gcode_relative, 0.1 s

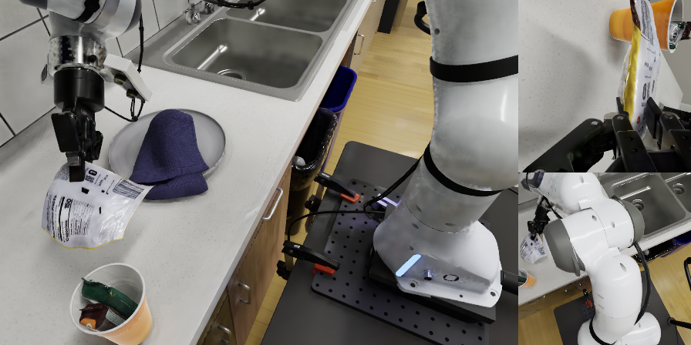R 542 206 218, -41 71 -57, -31 48 82, 22. Camera 129 420 625, 28 -61 -74, -91 -41 0

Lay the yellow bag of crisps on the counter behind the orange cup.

G91 G1 X4.9 Y13.7 Z-10.9 A0.1 B0.1 C-1.5 S0.1
